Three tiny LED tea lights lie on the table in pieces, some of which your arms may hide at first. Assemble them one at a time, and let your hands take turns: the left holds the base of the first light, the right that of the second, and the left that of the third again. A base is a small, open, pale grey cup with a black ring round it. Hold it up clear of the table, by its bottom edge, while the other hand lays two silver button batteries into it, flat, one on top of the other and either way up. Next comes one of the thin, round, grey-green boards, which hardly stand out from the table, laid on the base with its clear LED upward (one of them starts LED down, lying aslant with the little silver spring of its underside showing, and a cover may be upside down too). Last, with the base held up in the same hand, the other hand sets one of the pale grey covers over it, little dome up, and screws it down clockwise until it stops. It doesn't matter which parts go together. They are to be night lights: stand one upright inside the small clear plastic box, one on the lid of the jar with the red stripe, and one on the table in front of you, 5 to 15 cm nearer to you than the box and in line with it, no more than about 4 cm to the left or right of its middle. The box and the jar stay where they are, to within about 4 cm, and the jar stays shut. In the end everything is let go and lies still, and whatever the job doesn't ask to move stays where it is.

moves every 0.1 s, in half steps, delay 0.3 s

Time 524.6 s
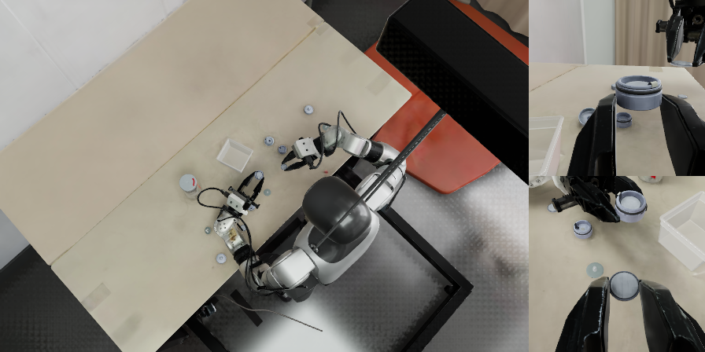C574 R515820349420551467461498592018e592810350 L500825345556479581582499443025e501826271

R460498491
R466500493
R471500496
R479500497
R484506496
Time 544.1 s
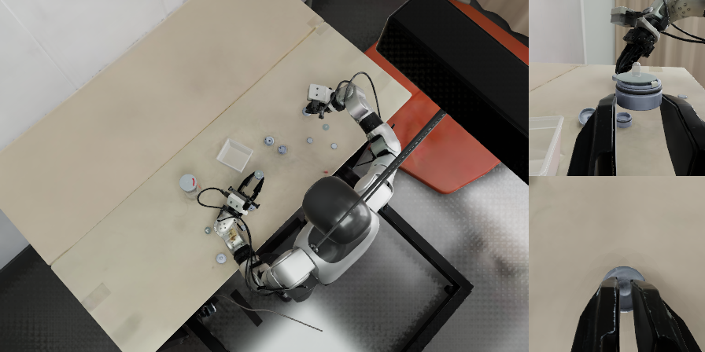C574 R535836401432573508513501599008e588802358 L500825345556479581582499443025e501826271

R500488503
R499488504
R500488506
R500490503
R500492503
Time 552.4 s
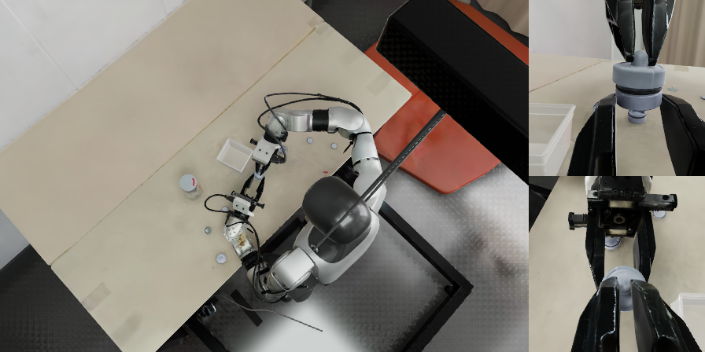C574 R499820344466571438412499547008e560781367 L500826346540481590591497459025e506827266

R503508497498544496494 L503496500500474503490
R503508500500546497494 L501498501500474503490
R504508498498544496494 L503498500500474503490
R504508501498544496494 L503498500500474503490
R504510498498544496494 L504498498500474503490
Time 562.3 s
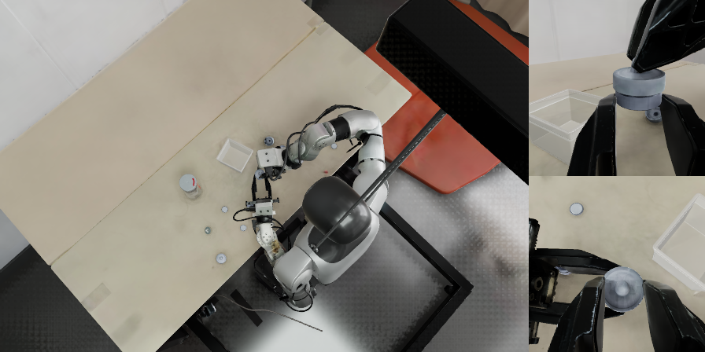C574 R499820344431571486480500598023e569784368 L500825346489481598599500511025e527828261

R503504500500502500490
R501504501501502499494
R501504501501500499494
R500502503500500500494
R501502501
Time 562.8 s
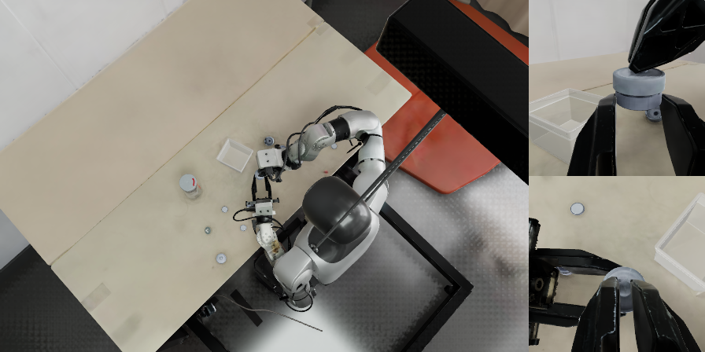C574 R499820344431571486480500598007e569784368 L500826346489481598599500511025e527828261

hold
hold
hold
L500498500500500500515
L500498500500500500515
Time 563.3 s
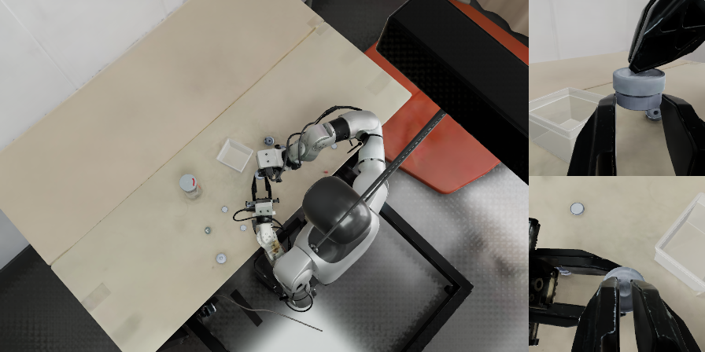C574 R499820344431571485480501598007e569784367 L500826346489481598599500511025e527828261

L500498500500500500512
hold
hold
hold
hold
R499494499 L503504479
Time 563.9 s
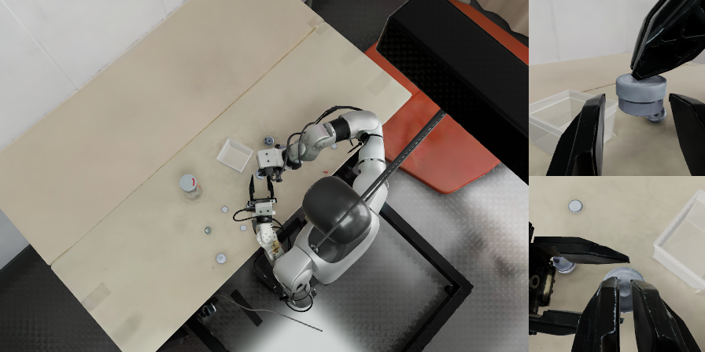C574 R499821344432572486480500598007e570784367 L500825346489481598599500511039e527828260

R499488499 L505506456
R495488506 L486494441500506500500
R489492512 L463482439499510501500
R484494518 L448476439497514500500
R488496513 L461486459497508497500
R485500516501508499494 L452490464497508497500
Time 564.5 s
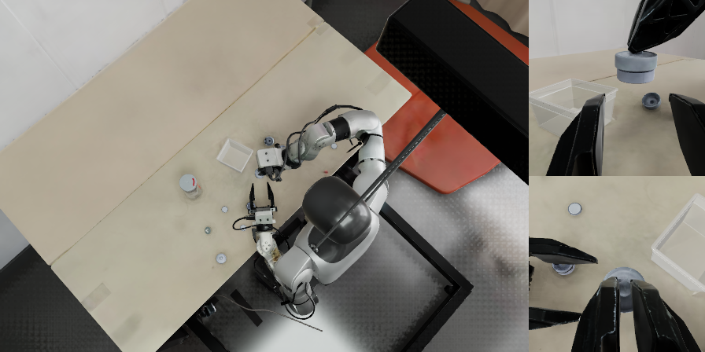C574 R499820345431571486480500598007e569784368 L499826339492483598600500509039e527826255

R483504522501516499494 L440496462496510499500
R477506528499522499494 L426498451493512499500
R484506521499518499494e486518498 L442500463494506497500
R480506519499518501494e483520495 L439504463496506499500
R477504525499520501494 L430508461496508499500
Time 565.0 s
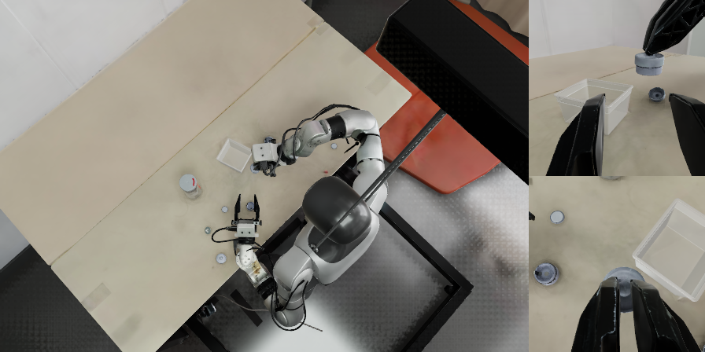C574 R495820349431572491486499599007e567784367 L490823329503486599600500497039e517823248

R475504531500522500494 L420512457493508499500
R480502522500516500494 L436508463494504500500
R477504522499518501494 L459504476
R474508528499522501494e477522493 L477502487
R472508528499522501494e474524490 L483498492
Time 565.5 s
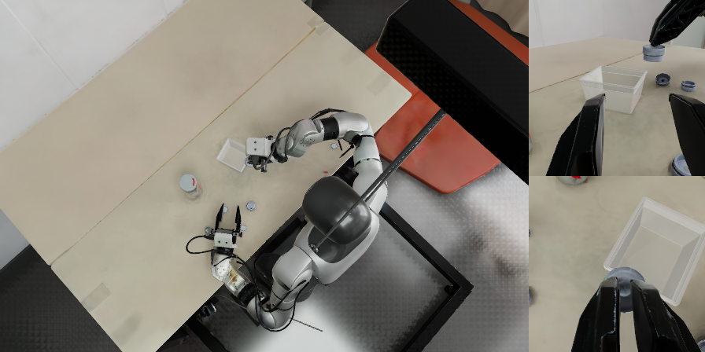C574 R491822355431572501501500600007e563787367 L478825322512490599599498487039e508820247

R482502519501514501494 L484496494
R485498522504514501494 L484494494500494503500
R487502515501512501494 L484494494500494503500
R484504512499510501494 L488496495
R485502513500510503494 L494498497
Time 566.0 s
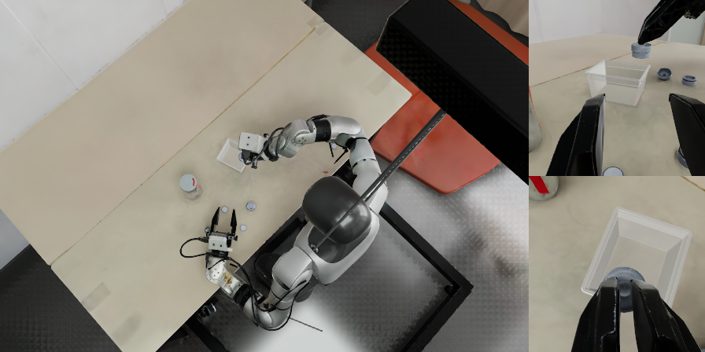C574 R486824360432572510515500599007e559791365 L476826320513491599599498486039e506820247

R486502512501510501494 L496500499
R485502511501510501494
R488502510501508501494e484516491
R489498506e488514492
R496494504
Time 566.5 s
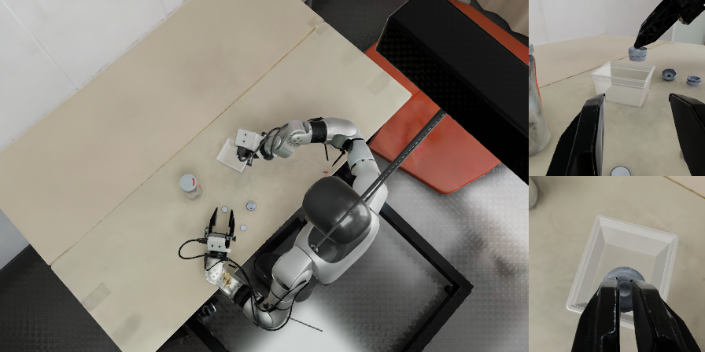C574 R484826363433572516523501597007e557792364 L475825320512491599599499488039e506820247

R496492504
R497494497
R497494497
R497494494
R498494496
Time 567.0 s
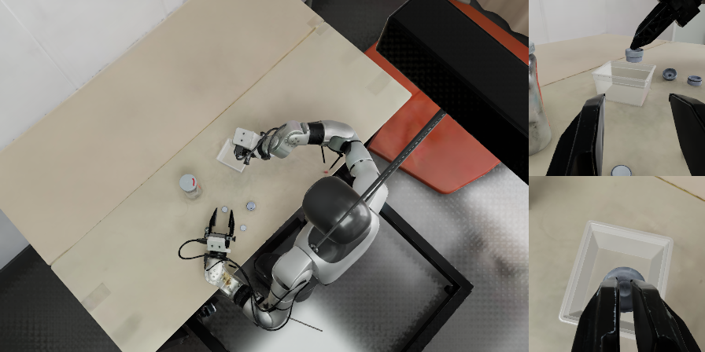C574 R483827364433572518526500596007e555794363 L475825320512491599599499488039e506820247

R497496497
R497498497
hold
hold
hold
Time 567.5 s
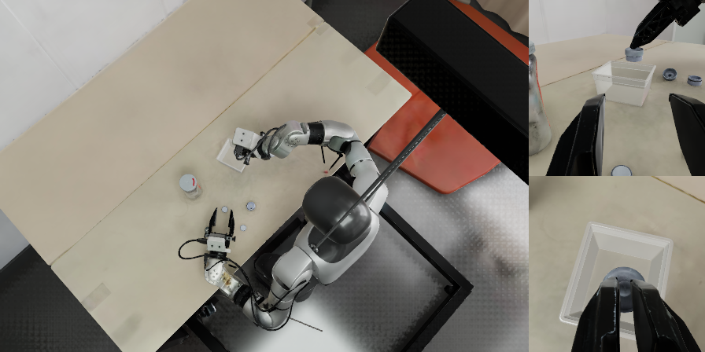C574 R483826364433572518526500597007e555794363 L474825320512491599599499488039e506820247

hold
R482504505
R465508509
R471530511
R485550511
R496558507
R497560503
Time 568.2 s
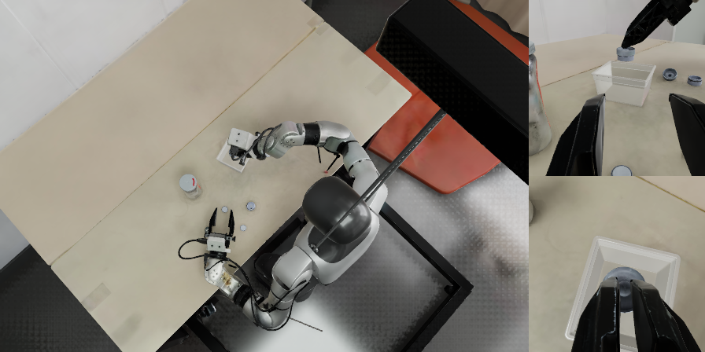C574 R478826364432571517525500597007e552793362 L474825320512491599599499488039e506820247

R500550506
R500542503
R503532503
R501528501
R501520501
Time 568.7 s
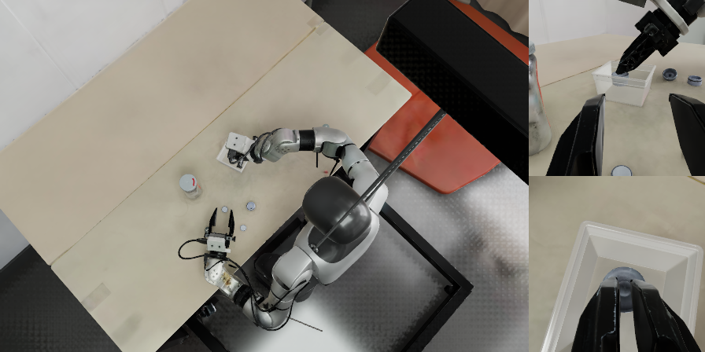C574 R477837365433572518526500597007e551798360 L474825320512491599599499488039e506820247

R501516499
R503512500
R501510499
R503508500
R504506498
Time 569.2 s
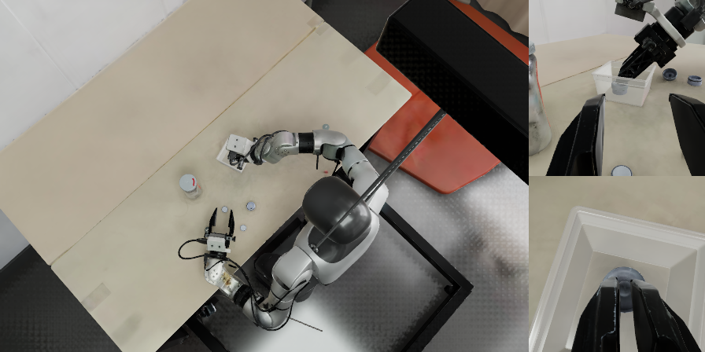C574 R477841365432571518526500597007e551799359 L474825320512491599599499488039e506820247

R504506498500500497514
R504506498500500497511
R504506498500500497507
R503506497
R501504499
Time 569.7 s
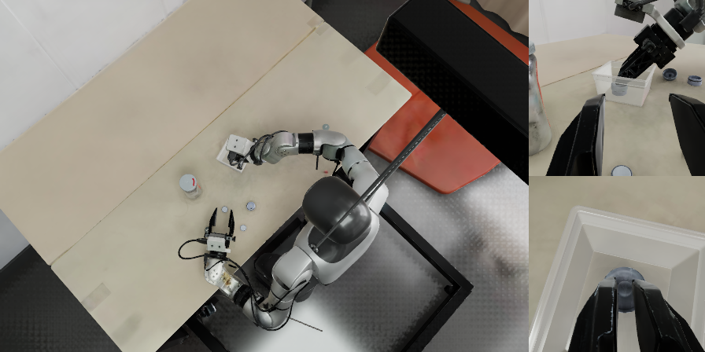C574 R477842365432571518526500597013e551800359 L474825320512491599599499488039e506820247

R501504499
R507486498
R511468497
R527440492
R532412489
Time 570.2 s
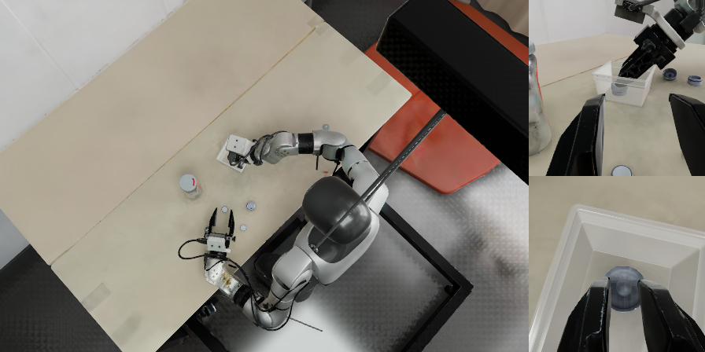C574 R477842365433571519526499597017e552799359 L474825320512491599599499488039e506820247

R547408478497498506500
R561414475
R538442473497496506500
R513468482e508506500
R498486493e496510496
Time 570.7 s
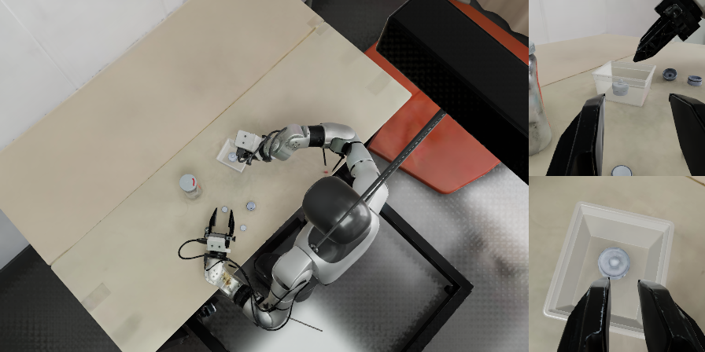C574 R486830364434573520527498596017e557796363 L474825320512491599599499488039e506820247

R497492500
R498490509
R497492506
R497494503
R497494503
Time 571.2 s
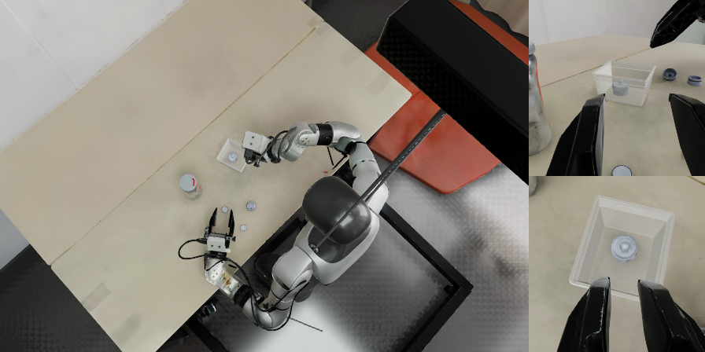C574 R489825361433572517525500597017e560796363 L474825320512491599599499488039e506820247

hold
hold
hold
hold
R486506474499484507519 L495494485487494499500
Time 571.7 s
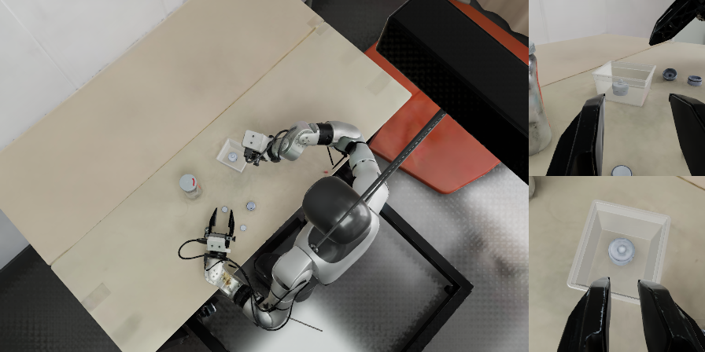C574 R489824362433572518526500597017e560797363 L474825320512491599599499488039e506819247

R472514447496468513519 L489488468473486500500
R466520428498462517511 L484478458467484500500
R465524425499464516500 L480470463473484500500
R469522433499470513500 L479474467479486500500
R469522433501472511500 L474474466479486500500
R468524431501470511500 L471476463477484501500
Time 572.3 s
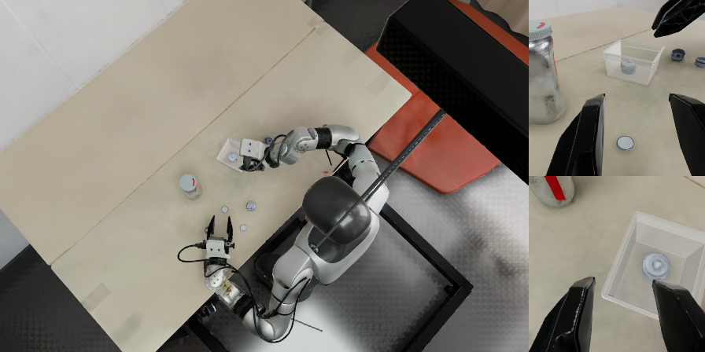C574 R484826353425566505510503599035e559799362 L472824314504508600600497496039e506812239

R468524431499470510500 L470476465477486501500
R470526432499470510500 L469482463477486501500
R467526429499470513500 L464488462475484501500
R467522432499472513500 L467492462475484501500
R467522432499470513500 L478492477485490502500
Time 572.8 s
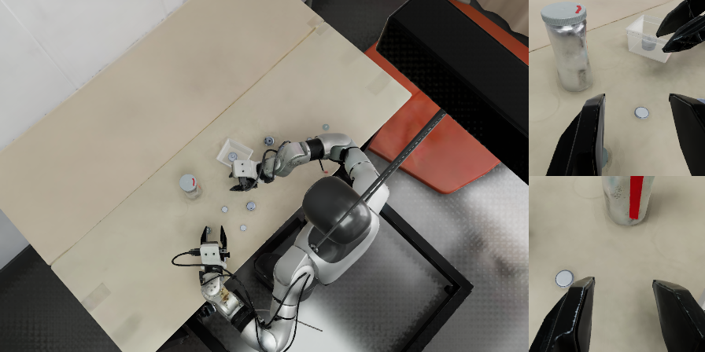C574 R477830338420559487487504599035e554803359 L467821306495526596600497506039e506802232

R469524433501470511500 L487492488494494500500
R470522438501472511500 L491496495
R482516457500482508500 L496498496
R486514465502486507500 L496498496
R487512464500484506500 L496498496
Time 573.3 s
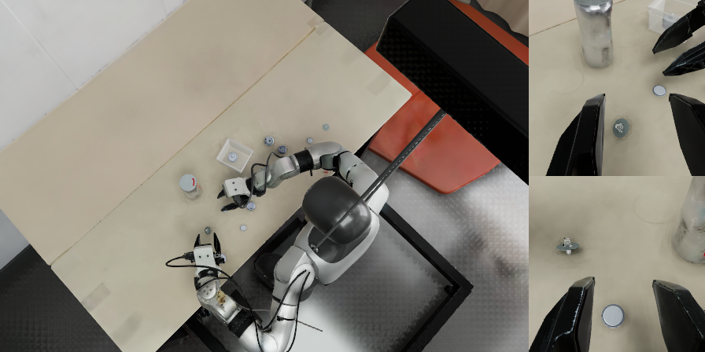C574 R469835323420551468465504594035e548805353 L463820301488538592599498513039e505796230

R487514464499484504500 L497498497
R490512469499488504500
R493510475500490503500
R493508478500490503500
R495508479500490503500
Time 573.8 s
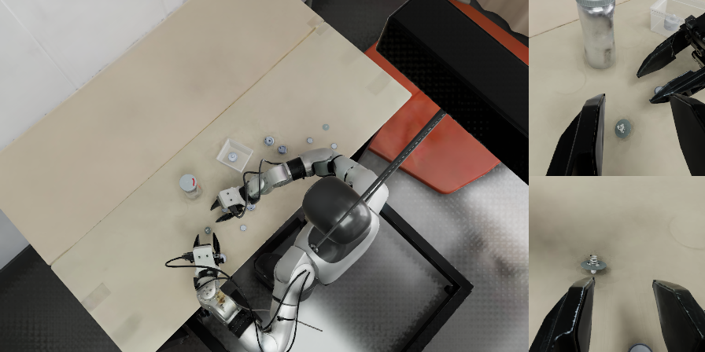C574 R465837316421546459455502589035e544806349 L463819301488538592599498514039e505795230

R495506476500490503500
R496506478500492503500
R496506480500492503500
R499506486
R502504491
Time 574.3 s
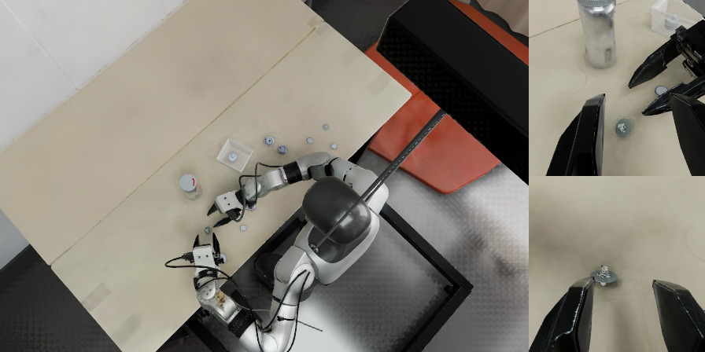C574 R463838312423544455450501587035e542807346 L463819301487538592599499514039e505795230

R504502490
R505502488
R504502490
R504500490
R503500494
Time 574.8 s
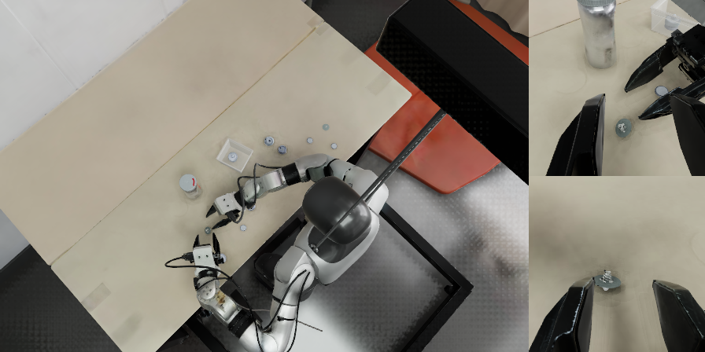C574 R462839311423544454449500586035e541807345 L463819301487538592599499514039e505795230

R501500496
hold
hold
hold
R500504494500514500500
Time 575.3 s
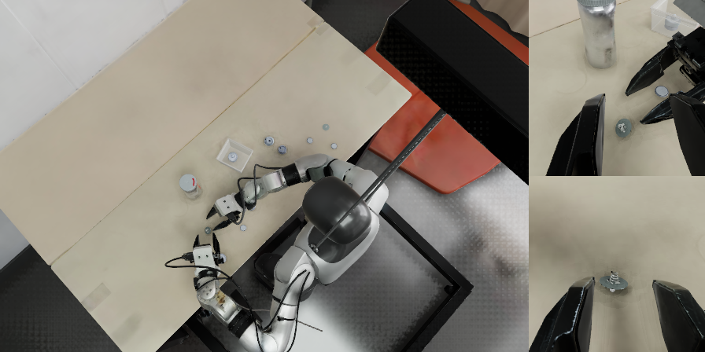C574 R463839310424543452447500585035e541807345 L463819301487538592599498514039e505795230

R500506492500526500500
R501508484500532497500
R499506486499534499500
R492512488500522500500
R487514494500510500500
R483518501
R487518502
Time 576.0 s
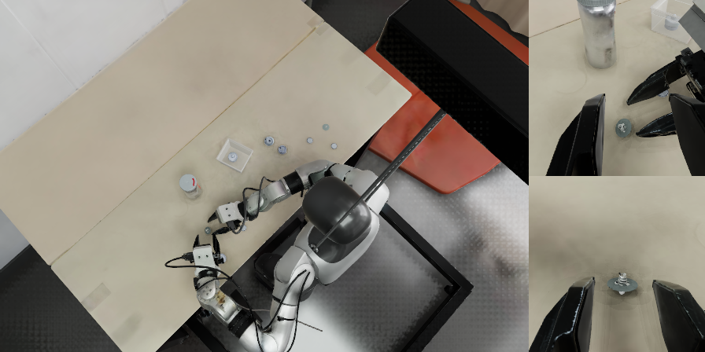C574 R463841307416544467464500593035e542810342 L463819301487538592599498514039e505795230

R491510498
R494512500
R494514497
R497514497
R498512496
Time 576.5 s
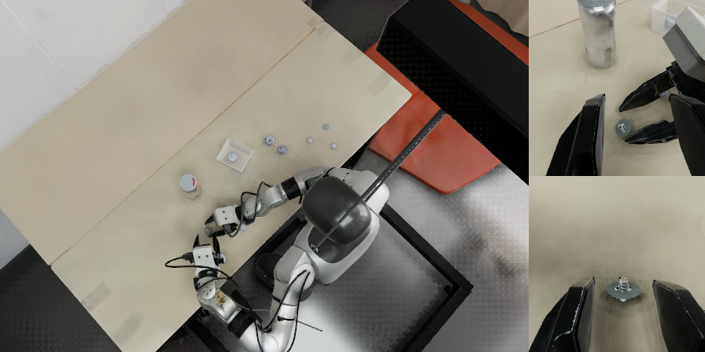C574 R460844307416544470467501594035e540811338 L463819301487538592599498514039e505795230

R501510499
R500508497
R501506499
R503506497
R503504497
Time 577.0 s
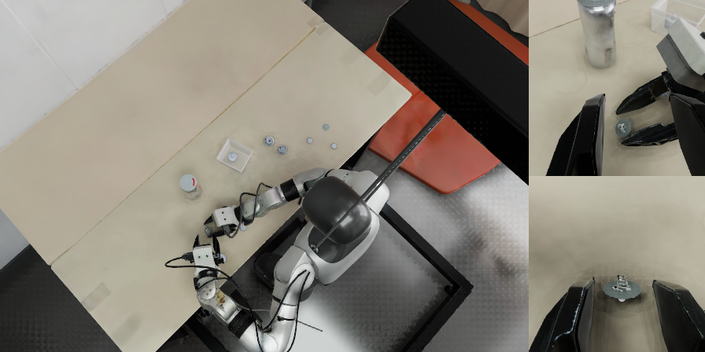C574 R459846307415544470467500594035e540811337 L463819301487538592599498514039e505795230

R503504497
hold
hold
hold
hold
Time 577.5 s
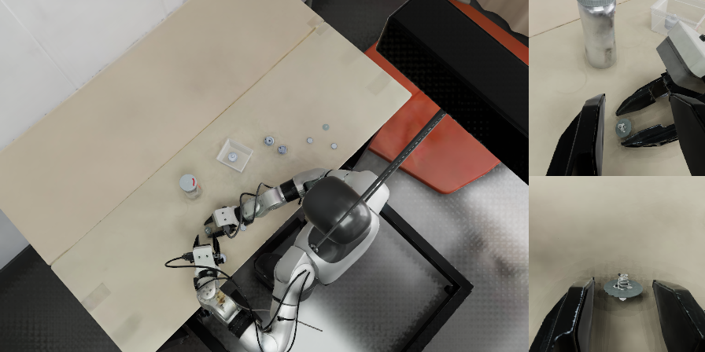C574 R459846307415544470467500594035e540812336 L463819301487538592599498514039e505795230

hold
R500500500500500500464
R500500500500500500464
R500486500500500500479
R500474500500500500479
R500456497499500501479
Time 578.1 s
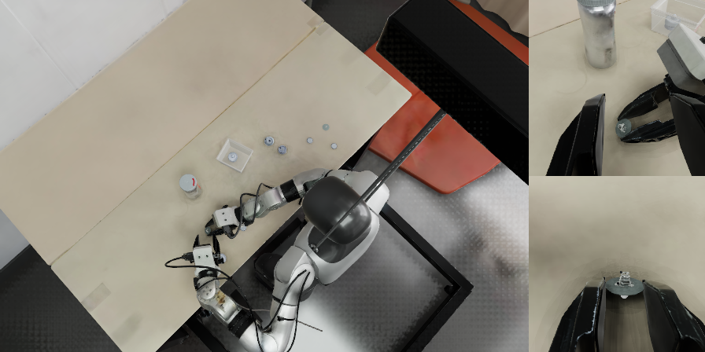C574 R459847306415544470467500594022e540812336 L463819301487538592599498514039e505795230

R499448501
R499462499
R499480501
R499492501
R499494501
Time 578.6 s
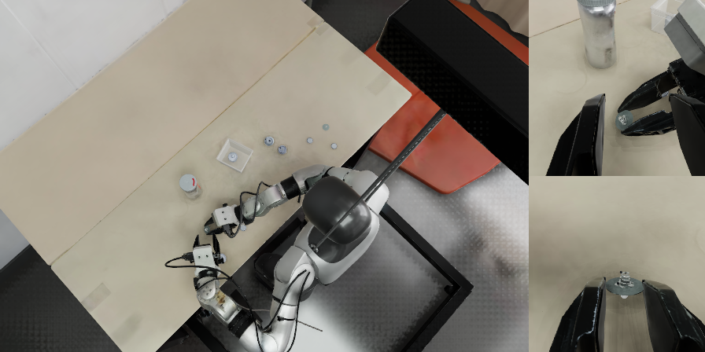C574 R459840306415544470466499594022e540810339 L463819301487538592599498514039e505795230

R497494503
R497494503
R499496504
hold
hold
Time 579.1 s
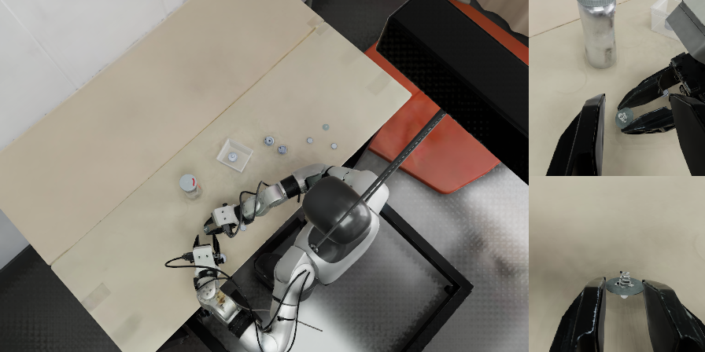C574 R459839306415544470466500594022e539810339 L463819301487538592599498514039e505795230

hold
hold
R516502504505500486490
R531504507510498474490
R553504507513496465490
R563506511511498464490
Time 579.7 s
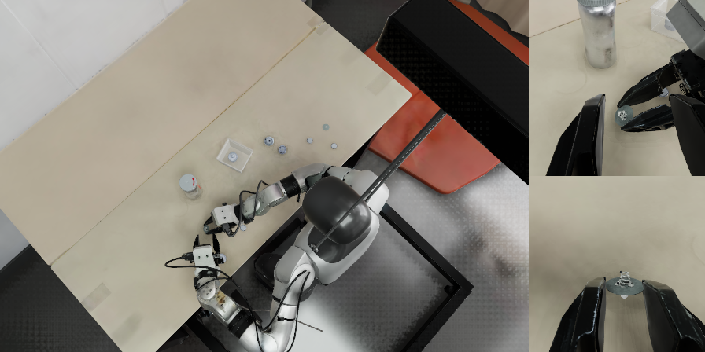C574 R460839307415544470467500594022e539809340 L463819301487538592599498514039e505795230

R569506514512498463490
R568504508511496464490
R547502505538468486490
R523502502560440509490
R506504503576420526490
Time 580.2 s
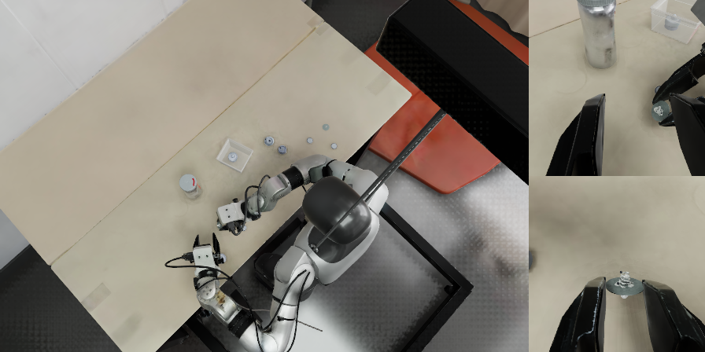C574 R471839309429566475465499594022e539805345 L463819301487538592599498514039e505795230

R503510500578418530490
R500510503579416532490
R501508501579416529490
R500506506581416530490
R500506506579416532490e487452494
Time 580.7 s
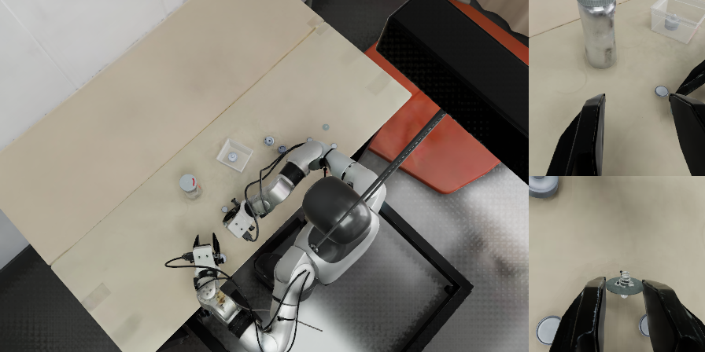C574 R475838309434571475430456557022e535793349 L463819301487538592599498514039e505795230

R498508509579416532490e488458489
R498506509579416532490
R495502509581414533490
R495504512581416533490
R494504513581416533490
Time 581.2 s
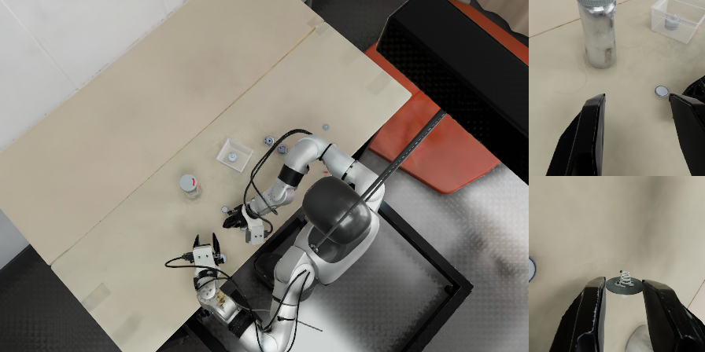C574 R475838308435571474434430472022e531780347 L463819301487538592599498514039e505795230

R492502515581418533490
R492502515581418533490
R491502516581418533490
R488516522554448524490e492506485
R484528526526478516490e496532507
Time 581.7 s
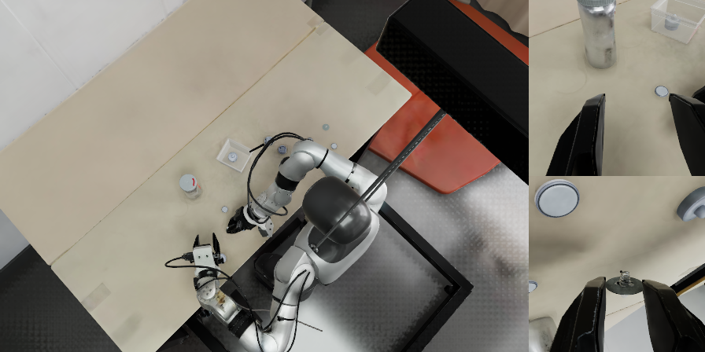C574 R476838306436572473492458409022e527770339 L463819301487538592599498514039e505795230

R483528522508498510490
R481520521509500508490
R481512518506502508490
R484510518505502507490
R482504519503504506490
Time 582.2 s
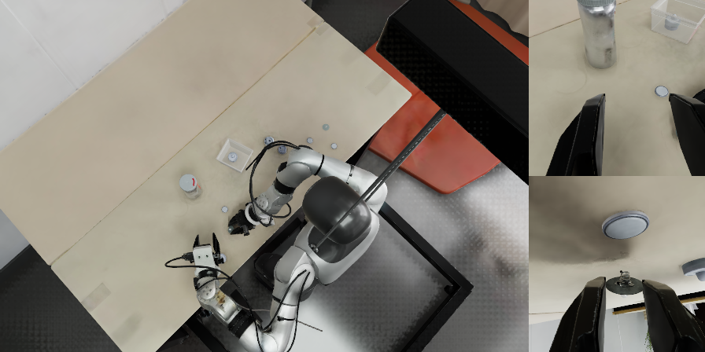C574 R477844306437573472524484404022e525771335 L463819301487538592599498514039e505795230

R484500518504502504490e504512517
R485498516504502504490e504510517
R487496518505502507490
R488496513504502504514
R489496515503504506508
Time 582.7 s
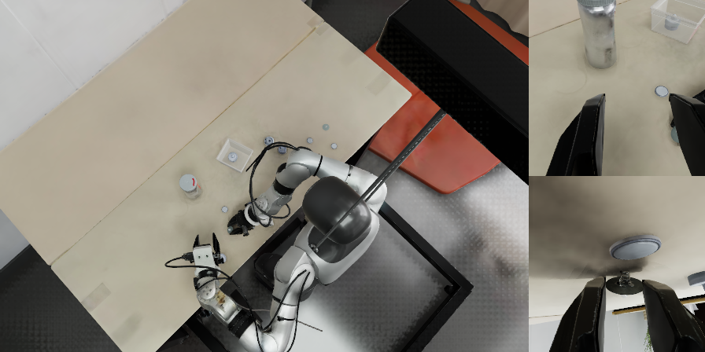C574 R476846307437572472525485404022e525774335 L463819301487538592599498514039e505795230

R489496515503504503505
R493498510
R495498506
hold
R517456508
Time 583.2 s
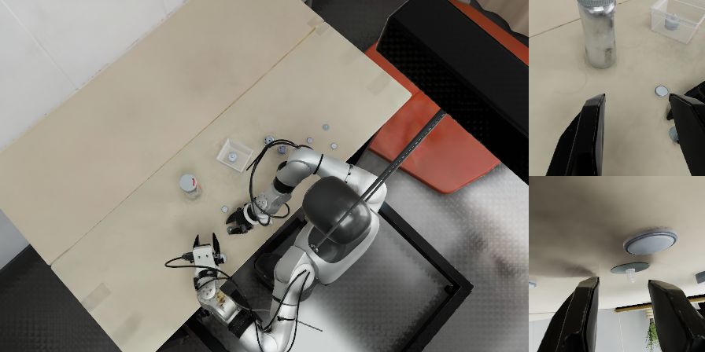C574 R475846308435572474524487404030e526774337 L463819301487538592599498514039e505795230

R533412514
R537430498468526487507
R527476482438554476507
R511502485421578468500
R501496490419584470500
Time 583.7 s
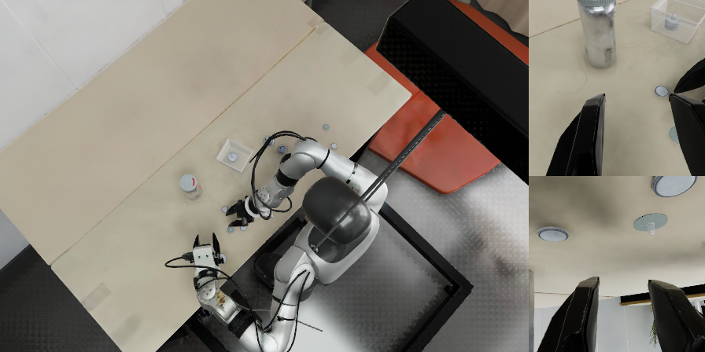C574 R477836312433571477521488403031e528768340 L463819301487538592599498514039e505795230

R498494490419586470500
R498490487418584471500
R497488489418584471500e524570530
R497484489419584473500e524574522
R495482487419584473500
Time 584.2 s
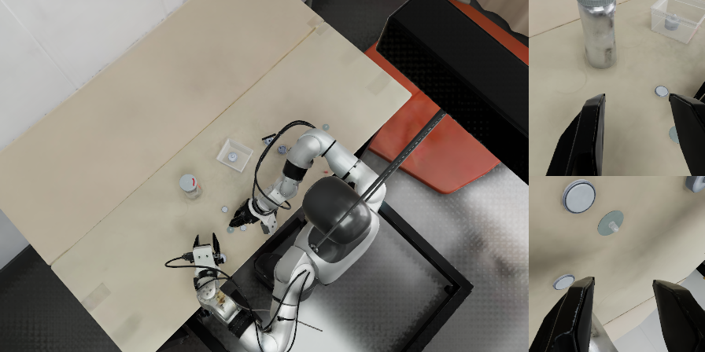C574 R479836312435572475460440430036e533775350 L463819301487538592599498514039e505795230

R494480489419584473500
R494480489419584473500
R495478487418582474500
R494478492420584475500
R494480495420584475500
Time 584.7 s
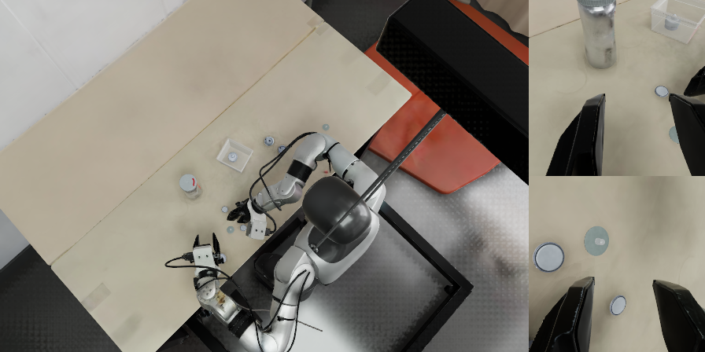C574 R480838313436573477423437513036e538792353 L463819301487538592599498514039e505795230

R494480500421586474500
R493480505421586474500
R496482504448556483500
R498486509477524493500
R497486506
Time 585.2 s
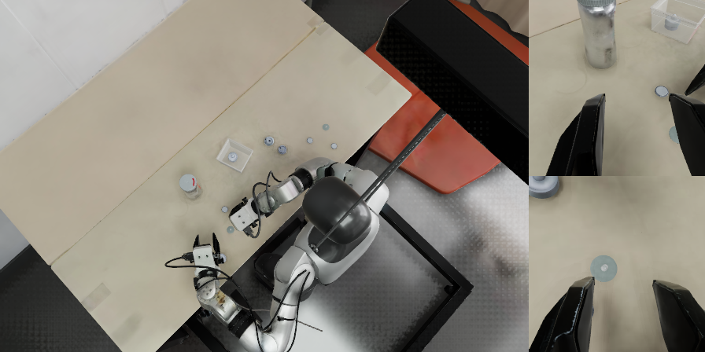C574 R480838311436573476449484585036e542810343 L463819301487538592599498514039e505795230

R498486487497496506500
R498486485497496506500
R498486485497496506500
R499490486
R499492489
